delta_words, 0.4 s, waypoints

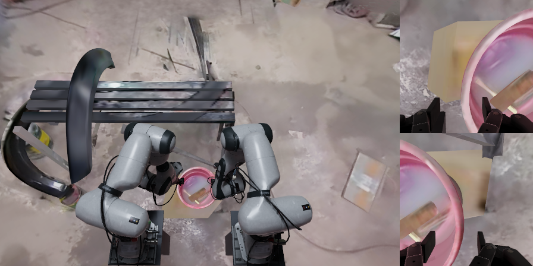R 135 1548 434, -12 99 -1, 99 12 2, 60. L -151 1547 438, 11 99 1, 99 -11 1, 59. Camera 2039, 0 88 47, 100 0 0

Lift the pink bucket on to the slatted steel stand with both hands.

R left 8 down 53 cw 3 close 1 L right 6 down 54 away 1 tipnear 1 cw 1 open 1
